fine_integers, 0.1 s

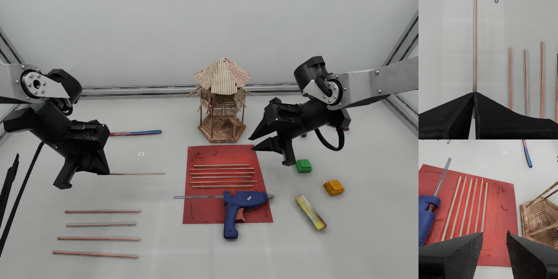R 385 -117 95, 21 61 -76, 96 1 28, 29. L 316 244 81, 2 -25 -97, -100 0 -3, 3. Camera 37 -3 475, 69 0 -72, -1 -100 -1
38529,-11748,9515,-18121,-20272,-9250,2892,31627,24360,8081,20887,-21032,2959,320

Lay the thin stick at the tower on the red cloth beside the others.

38928,-12559,11464,-17874,-21061,-10963,2968,34996,18629,10477,21280,-22173,5240,0
